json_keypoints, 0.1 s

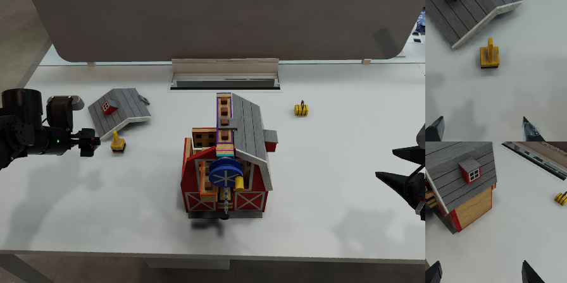R 311 -280 264, 60 64 -48, 74 -67 1, 60. L 462 332 144, 60 -18 -78, -15 -98 11, 60. Camera -1 -1 701, 64 4 -77, 2 -100 -3
{"right": {"points": [239.7, -357.0, 321.2, 281.8, -252.9, 263.1, 340.7, -306.7, 264.1]}, "left": {"points": [390.7, 353.6, 237.8, 456.2, 292.6, 148.5, 468.2, 370.7, 139.4]}}

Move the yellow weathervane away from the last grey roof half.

{"right": {"points": [207.6, -359.0, 310.3, 261.7, -255.3, 262.4, 315.8, -313.9, 262.9]}, "left": {"points": [418.9, 341.7, 221.7, 482.5, 287.2, 126.8, 490.5, 366.9, 120.4]}}
